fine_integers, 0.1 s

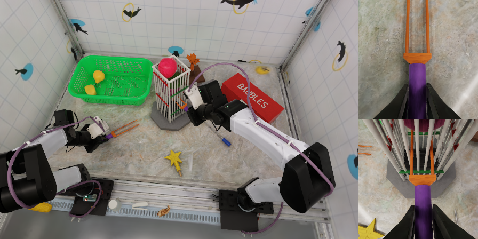R 290 -73 161, 46 45 -76, 69 -72 0, 18. L 209 287 25, 43 -42 -80, -77 -63 -8, 18. Camera -156 -47 829, 52 2 -85, 8 -100 2
29010,-7285,16125,-25297,-10201,-9242,1756,20897,28651,2521,25146,-12299,8941,1758

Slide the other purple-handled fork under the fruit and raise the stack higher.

29013,-7283,16128,-25296,-10201,-9245,0,19632,28143,1793,25034,-11610,8356,0
